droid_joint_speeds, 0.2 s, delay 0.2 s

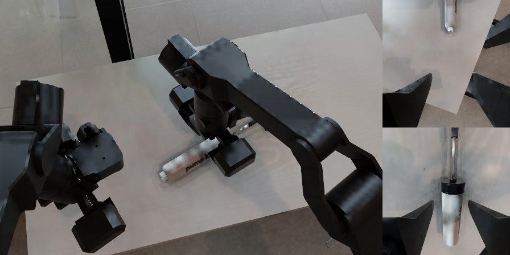R joints 27 138 121 -74 0 95, 408 -37 35, -2 -1 -100, -93 -38 2, 56. L joints -9 92 75 -62 12 57, 318 165 128, 15 -24 -96, -92 -39 -5, 66. Camera 82 57 759, 45 -8 -89, -18 -98 0

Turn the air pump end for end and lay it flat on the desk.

[0.00, -0.01, -0.06, 0.05, 0.00, 0.01, 0.78, 0.00, 0.00, 0.00, 0.00, 0.00, 0.00, 0.23]
